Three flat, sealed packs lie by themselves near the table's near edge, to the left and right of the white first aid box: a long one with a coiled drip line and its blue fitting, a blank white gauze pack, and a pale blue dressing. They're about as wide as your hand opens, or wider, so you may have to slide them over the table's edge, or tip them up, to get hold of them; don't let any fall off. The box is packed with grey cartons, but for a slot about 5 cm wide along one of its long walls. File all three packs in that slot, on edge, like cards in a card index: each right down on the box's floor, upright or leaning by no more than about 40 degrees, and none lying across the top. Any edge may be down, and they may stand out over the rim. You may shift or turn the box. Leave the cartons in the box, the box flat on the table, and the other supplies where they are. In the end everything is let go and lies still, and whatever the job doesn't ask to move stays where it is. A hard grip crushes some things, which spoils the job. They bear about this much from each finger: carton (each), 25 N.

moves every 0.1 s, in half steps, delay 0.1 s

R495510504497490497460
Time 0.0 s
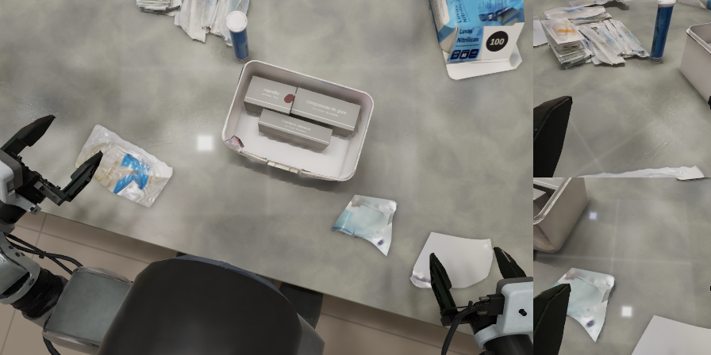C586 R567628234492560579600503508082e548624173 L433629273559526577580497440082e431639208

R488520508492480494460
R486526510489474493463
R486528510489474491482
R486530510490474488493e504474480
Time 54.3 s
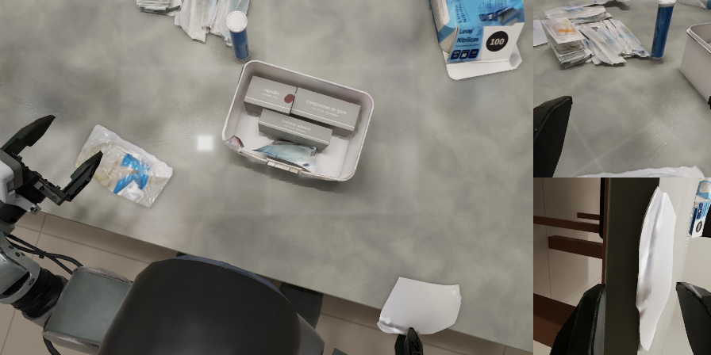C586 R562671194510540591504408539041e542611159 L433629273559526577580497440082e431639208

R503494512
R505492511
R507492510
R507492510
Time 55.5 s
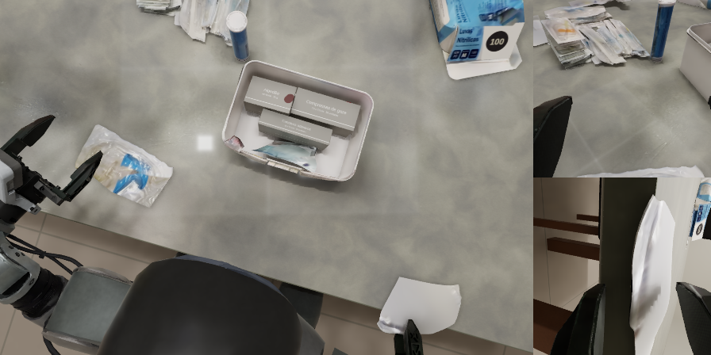C586 R562671198510539591504408539041e542611159 L433629273559526577580497440082e431639208

R502496501
hold
hold
hold
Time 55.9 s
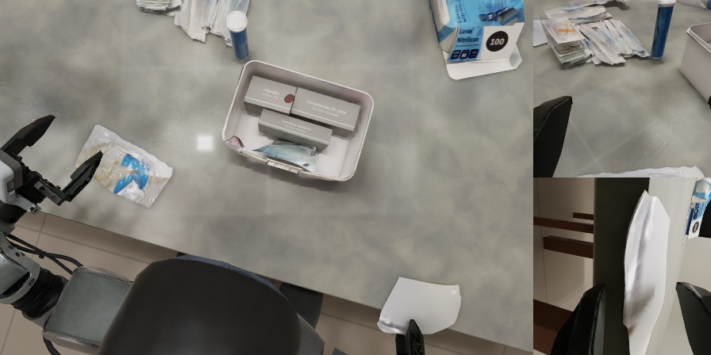C586 R563670198510538592504408538041e542611159 L433629273559526577580497440082e431639208

hold
R502500499500500500478
R501500498500500500478
R502498499500500500470
R500498500500500500480
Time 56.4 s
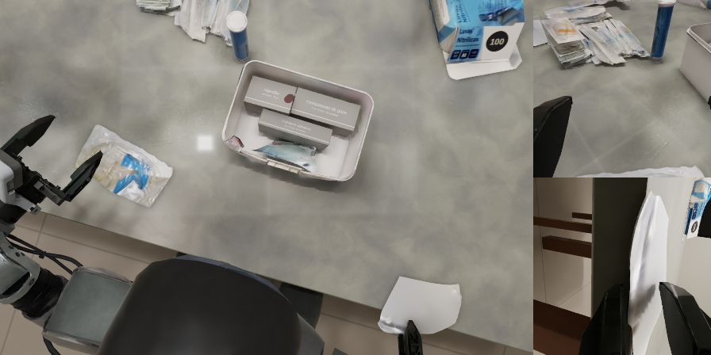C586 R563669198511536593503407536017e542610159 L433629273559526577580497440082e431639208

R499506496494500500488
R498506492492500500490
R498500492492500500490
R498496492492500502491
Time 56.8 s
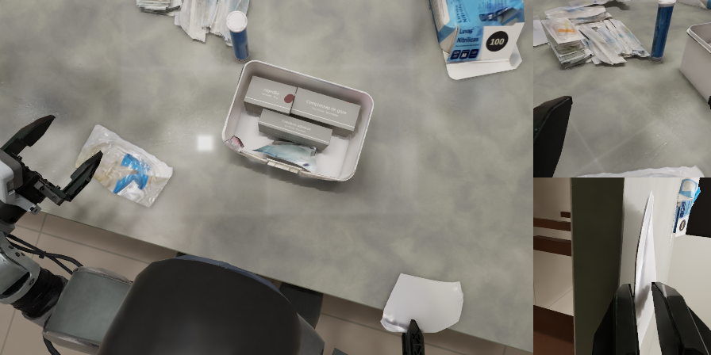C586 R563667199511533594502406533011e542609159 L433629273559526577580497440082e431639208

R498470492492500502491
R497448490490500503492
R504440522494500502494
R513438559502500499495
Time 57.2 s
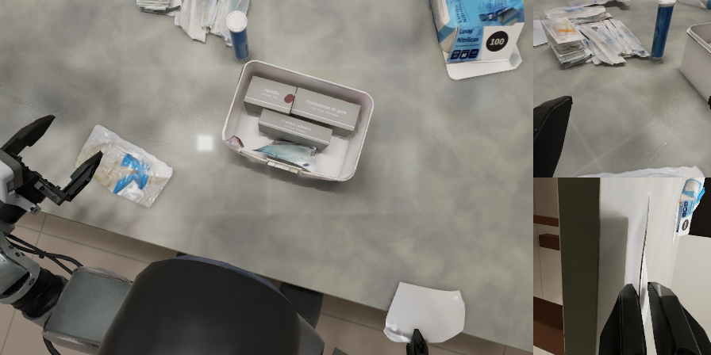C586 R563662197511539591503408539006e542602157 L433629273559526577580497440082e431639208

R512458555506500498495
R508480527504500499495
R505494509
R503498503
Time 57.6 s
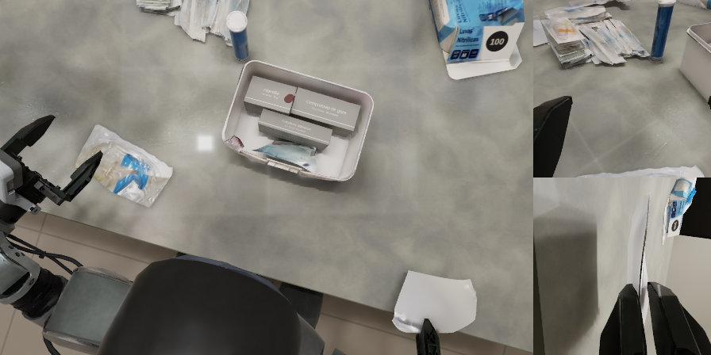C586 R565655203510538592503408538006e543596156 L433629273559526577580497440082e431639208

hold
hold
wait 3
R500498513
R499496523502500501495
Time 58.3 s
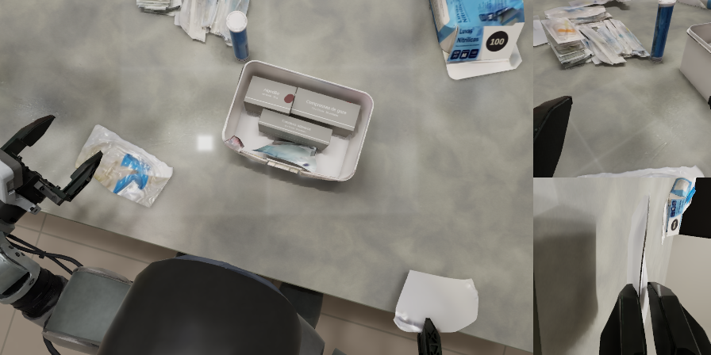C586 R565655204511538592503408538006e543596157 L433629273559526577580497440082e431639208

R499496532
R500496534503500503495
R498494536503498503495
R498494536
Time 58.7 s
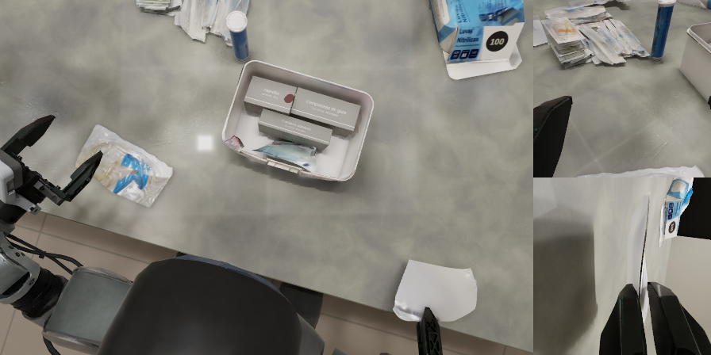C586 R565655209510537592504407537006e543596157 L433629273558526577580497440082e431639208

R498494536505498503495
R498494536
R498494536503498503495
R498494534
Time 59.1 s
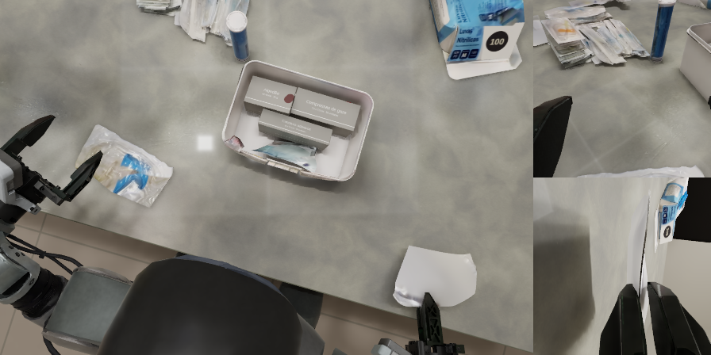C586 R564654214509536593505407535006e544597157 L433629273558526577580497440082e431639208

R498492536503498503495
R498492536
R499490538503498503495
R499490538
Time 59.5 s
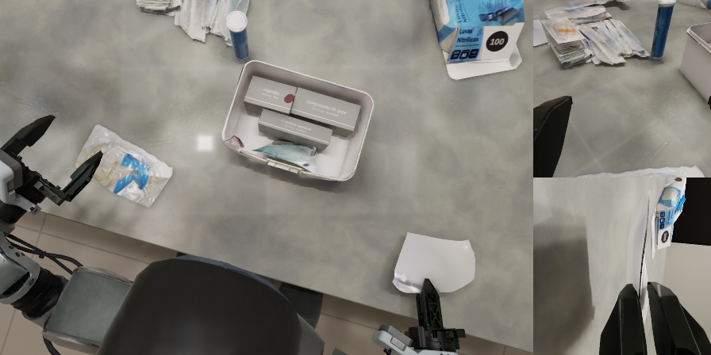C586 R564653220507535593507406535006e546598158 L433629273558526577580497440082e431639208

R499490538503498503496
R498490536
R498490536503498503496
R496490537
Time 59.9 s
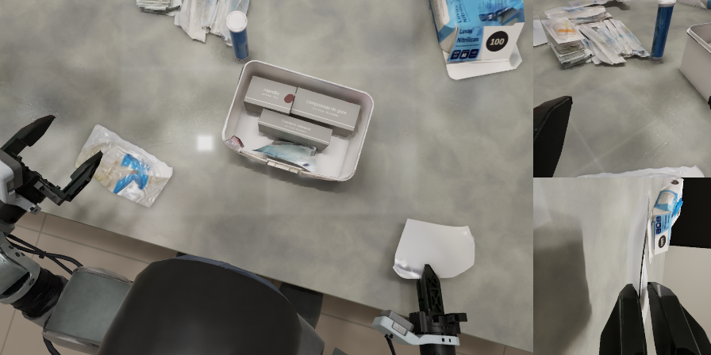C586 R564652226506535594508406534006e547599159 L433629273558526577580497440082e431639208

R496488537
R496488537503500503496
R499486538
R499486538503498503496
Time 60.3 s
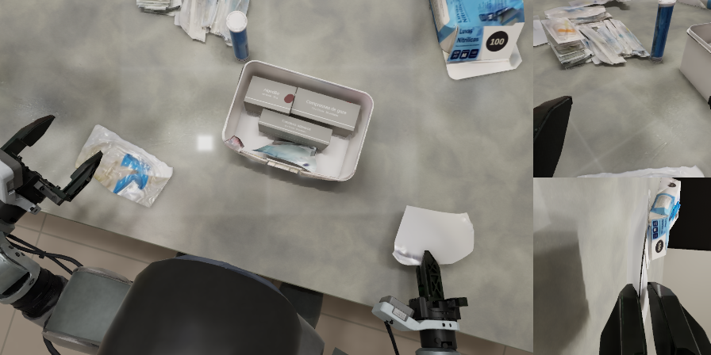C586 R564651232506534594510406534006e549600161 L433629273558526577580497440082e431639208

R496488537
R497486538501498504495
R496486537
R494484537
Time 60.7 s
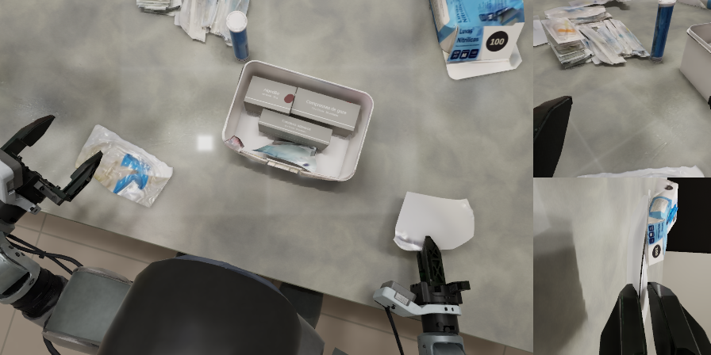C586 R563649237504535594512407534006e550602162 L433629273558526577580497440082e431639208

R496484537501500502496
R495482539501498502496
R496482537499498504496
R496482537
